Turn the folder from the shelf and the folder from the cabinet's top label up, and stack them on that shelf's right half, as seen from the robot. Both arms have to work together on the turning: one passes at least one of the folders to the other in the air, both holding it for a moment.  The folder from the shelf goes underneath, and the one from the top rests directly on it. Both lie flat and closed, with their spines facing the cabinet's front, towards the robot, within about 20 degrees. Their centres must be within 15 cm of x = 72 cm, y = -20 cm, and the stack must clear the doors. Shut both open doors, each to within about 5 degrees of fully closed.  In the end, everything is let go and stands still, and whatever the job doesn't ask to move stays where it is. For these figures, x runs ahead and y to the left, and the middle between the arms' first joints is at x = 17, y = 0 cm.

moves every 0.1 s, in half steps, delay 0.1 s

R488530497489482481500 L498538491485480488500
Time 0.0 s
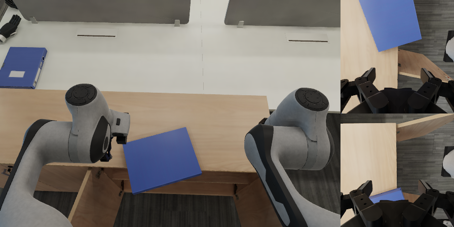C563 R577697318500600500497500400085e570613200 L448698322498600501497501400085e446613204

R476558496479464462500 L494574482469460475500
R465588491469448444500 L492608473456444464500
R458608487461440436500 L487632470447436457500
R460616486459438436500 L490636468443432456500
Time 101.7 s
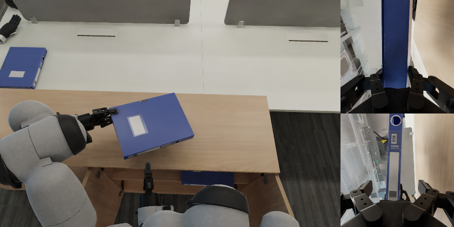C563 R476738317490502599488599497085e521624247 L443733372595500532500600500040e422635298

hold
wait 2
R499502527499498502500
R501504552498496506500
R500506572496494507500
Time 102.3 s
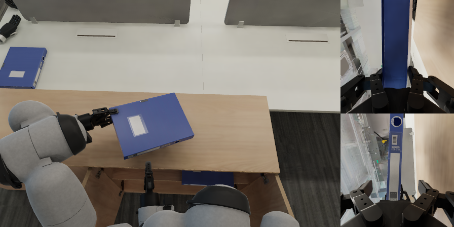C563 R477737318490501600488599498085e522623247 L443733372595500532500600500040e422635298

R495508583496492509500
R495510569496492509500
R489510559496494507500
R481510549496492507500
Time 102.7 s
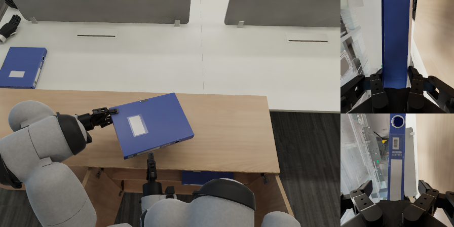C563 R479737328490502599486599497085e523623250 L443733372595500532500600500040e422635298

R476512545496492507500
R477512540496492507500
R480512538497494505500
R480514536497494505500
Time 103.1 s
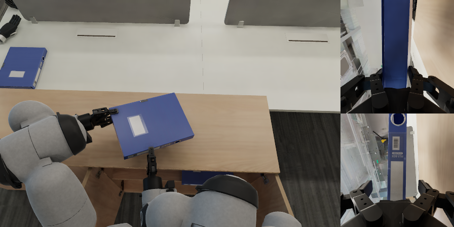C563 R479737332489502599486599496085e524623252 L443733372595500532500600500040e422635298

R479514534497494505500
R478516536497494503500
R478516536497494503500
R478518536497494503500
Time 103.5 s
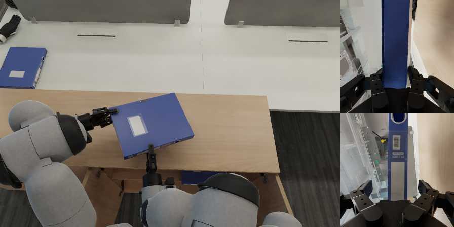C563 R478736335489502599485599496085e524623253 L443733372595500532500600500040e422635298

R480518530497494503500
R481520526498494501500
R482520520498494501460
R481520518498494501460
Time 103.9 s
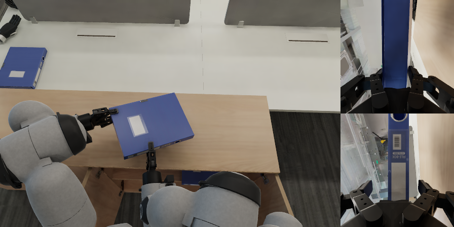C563 R478736337489503599484599496085e524623254 L443733372595500532500600500040e422635298

R481520518499494502460
R481520518499494502460
R485520517499496502460
R491518512499496502460
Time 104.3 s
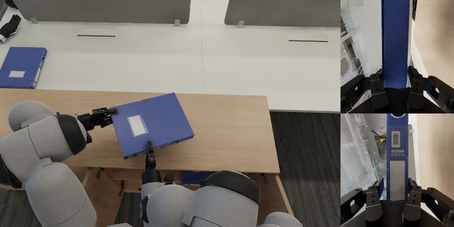C563 R477737338487503599485599495034e524624254 L443733372595500532500600500040e422635298

R492510508499498502466
R493506502500498500466 L503496495
R494502500500500500466 L506494493
R496502501 L506494493
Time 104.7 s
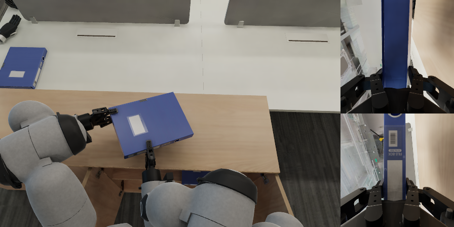C563 R476739339486503599483598494035e523625255 L442734373594501533499600500040e422635298

R496502501 L506494493
R496502501 L506494493
R496502501 L506494493
R496502501 L506494493
R496502501 L506494493
R496502501 L506494493
R496502501 L506494493
R496502501 L506494493
R496502501 L506494493
R496502501 L506494493
R496502501 L506494493
R496502501 L506494493501502498540
R496502501 L506494493501502498540
R496502501 L506494493501502498540
R496500501 L503500497500502500537
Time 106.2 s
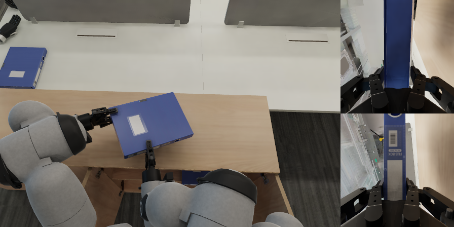C563 R476739339486504599483598494035e522625255 L443732372595498532502600500060e422635298

R496498499 L496508499499500504525
R499492498 L493510502498500506513
R499488496 L493510502
R501488496 L493510504
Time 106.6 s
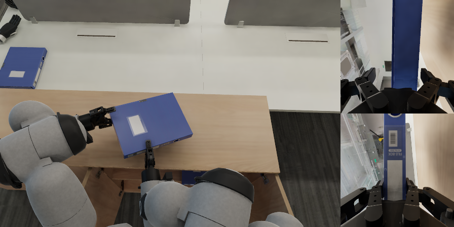C563 R476740339486504599483598494035e522626256 L444732372595498531503600500085e422635298

R501488496 L493508504
R503488497 L495504505
R503488497 L495502503
R503488497 L497500503
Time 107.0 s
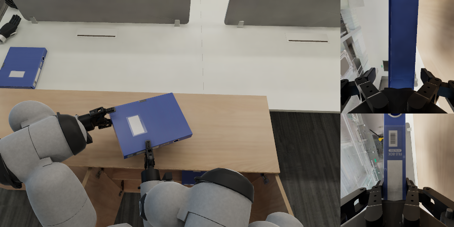C563 R475740339486504599483598494035e522626256 L443734372595500532501600500085e422635298

R505490497
R505492497
R507496498 L469500492
R507498498 L439500480
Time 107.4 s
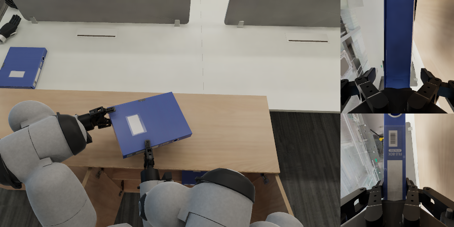C563 R475739339486503599483598494035e522625255 L443733372595500531500600500085e421635297

R526506447495506495490 L412500473
R545512398491512494490 L399496468
R561510353487518493490 L425496477502500494500
R567504327488518491490 L459502489502500492500
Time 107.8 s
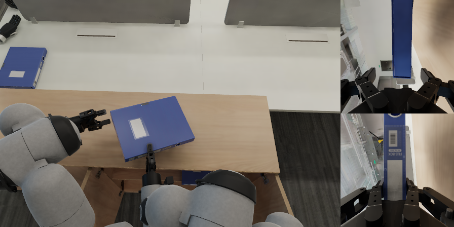C563 R480741330491507599485598491035e524623252 L429733367595503533497600500085e418635296

R564490322486518490490 L490506499500502492500
R563482326486518492490 L507510504500504492500
R558468331481520495490 L510510503500504492500
R551458335478522498490 L508510502500504492500e504526526
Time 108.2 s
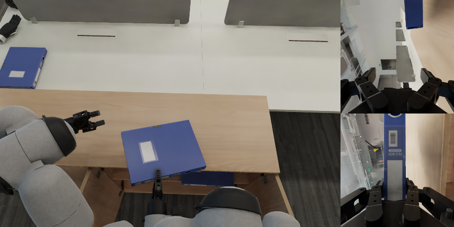C563 R489741303501516599488598485035e529618242 L428732367594502533497600500085e416636295

R541446335473524501490 L503512503500502494500e506524524
R532440335466524506490 L501510504
R521458346450520510490 L498506508
R512478357439516513490 L496498509
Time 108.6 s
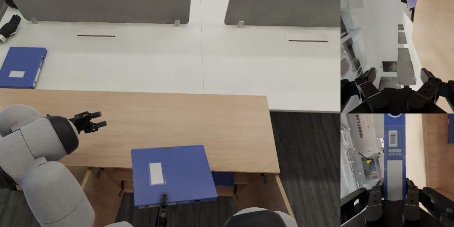C563 R494734278513530595486595472035e543611234 L429734366595500531500600499085e416638298

R514536406435506510490 L495494505
R519584451434496506490 L496494501
R543628501446492492490 L498496499
R567652536456492478490
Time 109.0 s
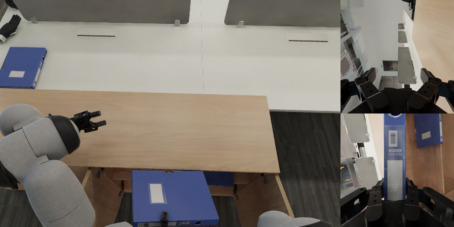C563 R496740267510557581484582444035e555607232 L428734367595500532500600500085e417639298

R574654567472492472490 L504496499
R575654579479496470490 L504498499
R573654585485504471490 L505498497e511500505
R570656588490510475490 L503498497e513500507
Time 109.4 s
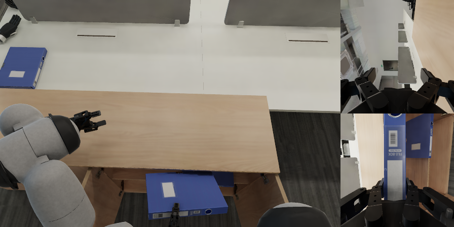C563 R509758279514563576500577436035e546610239 L428734368595500532500600500085e417639299

R567658592493514478490 L503498497
R563660593496518483490 L503502497
R562664595498520485490 L501502496
R564668595499520487490 L499502496
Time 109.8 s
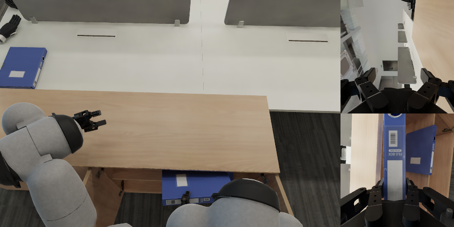C563 R522775293525562574506576435035e528621252 L428733368595500532500600500085e418639299

R568670596501520490490
R572672597504522493490
R574672598507522496490
R575672600511522499490
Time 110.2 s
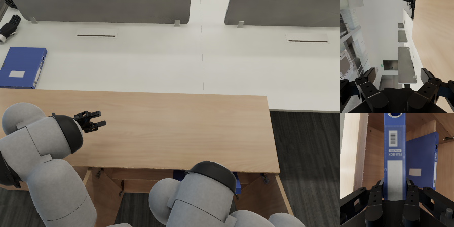C563 R533795307535559573504576436035e513640265 L428733367595500532500600500085e418639299

R578666607516520502490
R580662614520520503490 Le508506508
R579658619530518504490 Le510506509
R576656623538516504490
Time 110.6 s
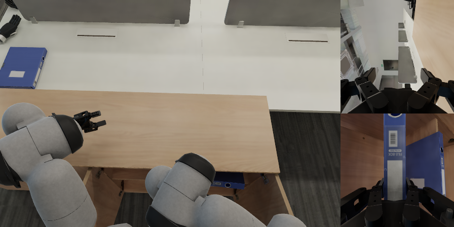C563 R544814321543553573498581442035e506664276 L428733367595499532500600500085e419639299

R553658590550504505490 L502504501
R531662557559494503490 L502506501
R491652487557480502490e467750413 L500504500
R456640429551470503490e469734372
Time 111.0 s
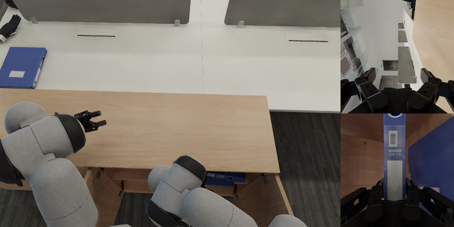C563 R550832332543535583497593462035e504690278 L428733367595500532500600500085e420639300

R457598427537474501490
R471558453526482503490
R492524492518494503490
R507504520514502504490
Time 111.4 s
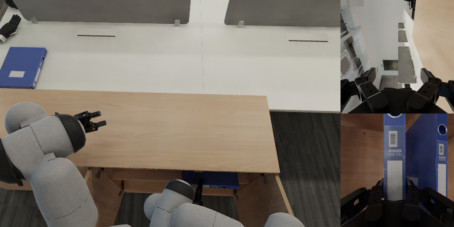C563 R543844319530525592502596473035e500710267 L428733367595500532500600500085e420639300

R515498529510506503490
R520500526510508503490
R519504515506506502490
R514510502
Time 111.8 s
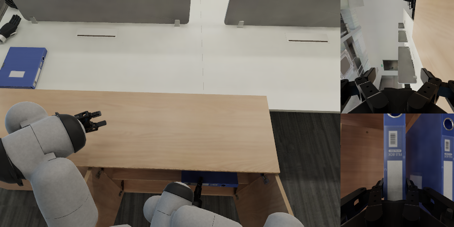C563 R544842324533522592501597477035e500711266 L428733367595500532500600500085e420639300

R510514494
R504512493
R502508494
R497504497
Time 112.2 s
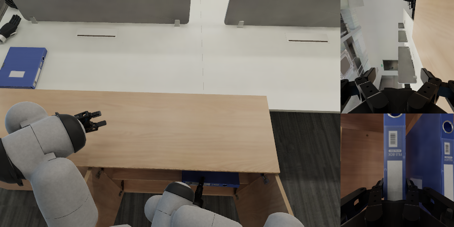C563 R546844323534521592500597477035e501713266 L428733367595500532500600500085e420639300

R492500498
R492496498
R494496498
R496496499
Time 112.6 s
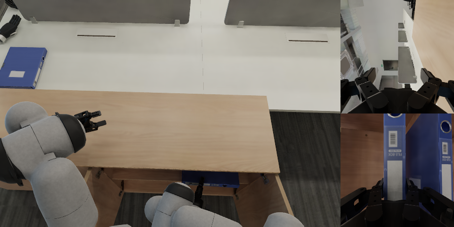C563 R545845323533522592500597477035e501713266 L428733367595500532500600500085e420639300

R498496499
R502496501
R502496501
R504496501
R504496501
R502496501
R502496501
R502496501
hold
R502508499
R504520499
R504530499500502500490
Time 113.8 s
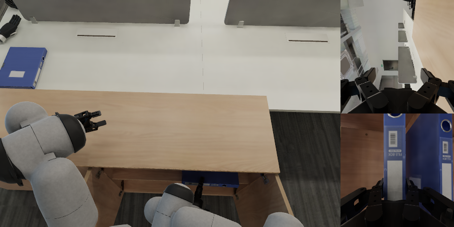C563 R545845323533522592500597477035e501714265 L428733367595500532500600500085e420639300

R506540502
R503548503497504503522
R503554503494504507522
R503556505489504510532
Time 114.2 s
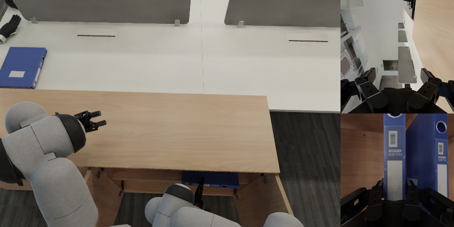C563 R545848322533524591499597475040e502715265 L428733367595500532500600500085e420639300

R503556505489502512527e526522536
R501558504486502513524e529520540
R499560504486500515511
R498564501484500514518
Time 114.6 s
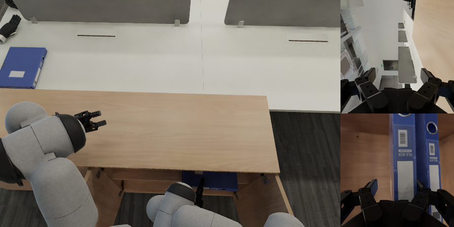C563 R547852323534529589495596471076e503716267 L428733367595500532500600500085e420639300

R494566500484500514509
R492566500484498514509
R492566500485498517500
R493554502488496513500
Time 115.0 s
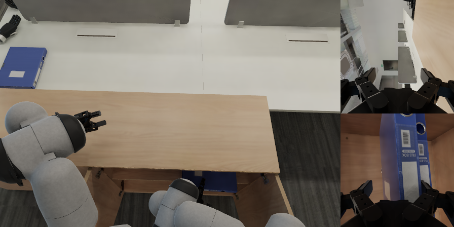C563 R547857322534537587490593465085e505717271 L428733367595500532500600500085e420639300

R493544504493496511500e524520527
R493536504494496507500e523518524
R493532504496496507500
R483530479496496507500
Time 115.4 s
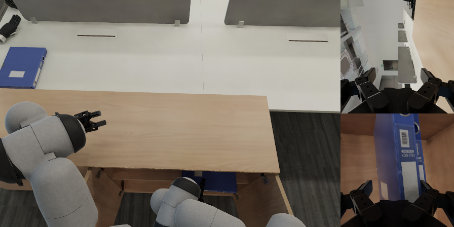C563 R547859323534539586488592463085e505717272 L428733367595500532500600500085e420639300

R474530456497496505500
R467526436497498505500
R463520426
R465512427
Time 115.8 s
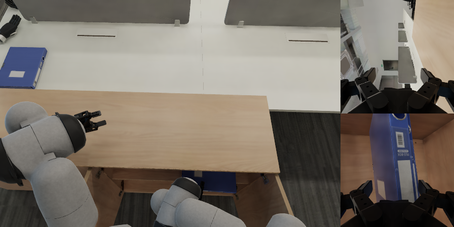C563 R544862315532542585486591460085e505718271 L428733367595500532500600500085e420639300

R473508437
R481502446
R491500463
R493498469
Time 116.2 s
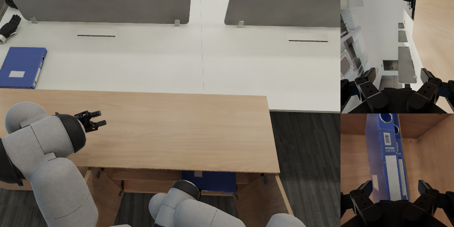C563 R540863307531543585486590460085e505718269 L428733367595500532500600500085e420639300

R495498472
R495498472
R493498471
R493498471
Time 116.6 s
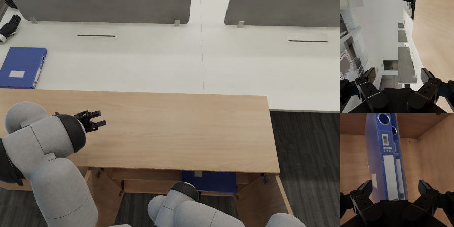C563 R539863305531543585486590460085e504718268 L428733367595500532500600500085e420639300

R493498471
R493498471e491508471
R496496476e491508471
R496498483
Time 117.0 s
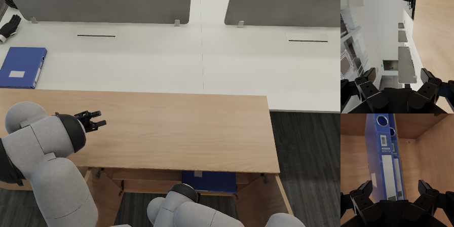C563 R538863302532542585486591460085e503718266 L428733367595500532500600500085e420639300

R497500487
R501500490
R504500493
R504500493
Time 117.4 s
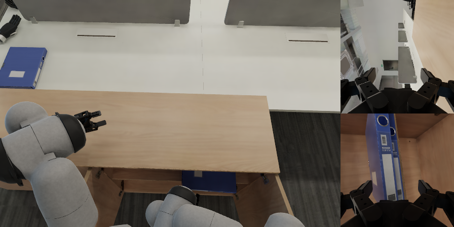C563 R538862301531542585486591460085e503719265 L428733367595500532500600500085e420639300

R502500494
R500502494
R499500496
hold
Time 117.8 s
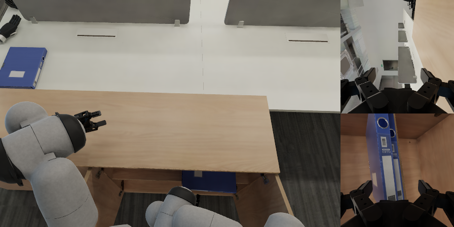C563 R538862300531542585486591461085e502719264 L428733367595500532500600500085e420639300

hold
hold
hold
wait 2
R523508506496500501485
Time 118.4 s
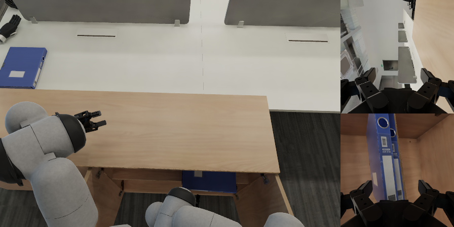C563 R538862300531541586486591461085e502719263 L428733367595500532500600500085e420639300

R546514512491500504485
R568518518484498504469
R583522523480498507483
R589522525475496508469
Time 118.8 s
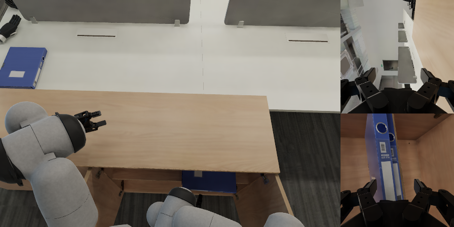C563 R545864302530544585485590459055e503720265 L428733367595500532500600500085e420639300

R589520523473498508483
R580516525476498506472
R572514527478498505486
R550510540484498504488
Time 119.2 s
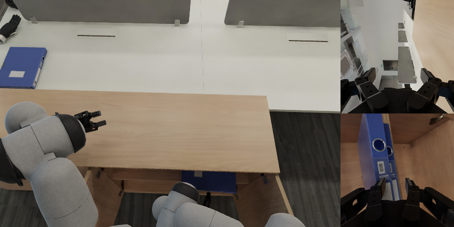C563 R557867306529552581482586451027e506721269 L428733367595500532500600500085e420639300

R532508552489498501500
R518506565494498500500
R508506572496498499500e528496551
R505508578498498499500e533496556
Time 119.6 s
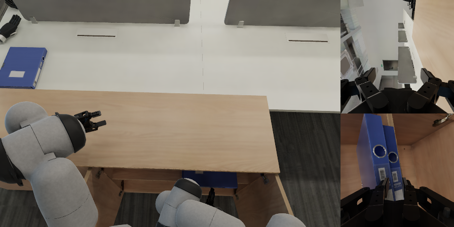C563 R560866314528552581482586452026e508721273 L428733367595500532500600500085e420639300

R506510580
R507510584499498496500
R507508584500496494500
R507508584500496494500
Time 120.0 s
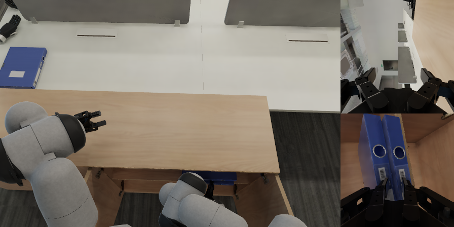C563 R560866325529549582481587455026e512721279 L428733367595500532500600500085e420639300

R511508584500496494500
R511510561498496493500
R513510536495496495500
R505504489493494494500
